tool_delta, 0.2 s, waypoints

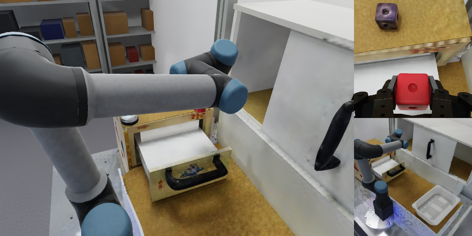R 90 466 762, -15 88 45, 97 4 25, 31. Camera 768, 0 57 82, 100 0 0

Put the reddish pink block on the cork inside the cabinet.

R501502500499499502469
